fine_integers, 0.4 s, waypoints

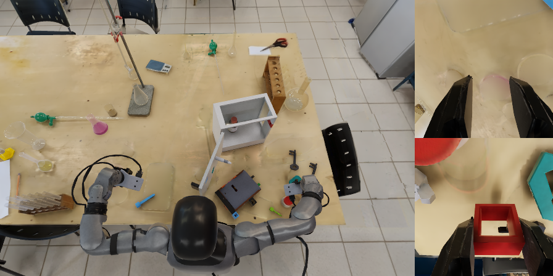R 206 -452 42, 3 -27 -96, 100 7 1, 38. L 238 311 153, 28 -4 -96, -91 32 -27, 33. Camera -12 -25 1024, 44 1 -90, 0 -100 -1
20553,-45159,4232,19884,21400,-2718,3780,23831,31104,15269,-16939,23799,-2810,3269

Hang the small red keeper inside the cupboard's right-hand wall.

26254,-39854,9279,18314,20470,2210,2640,23836,31083,15281,-16958,23790,-2829,3294
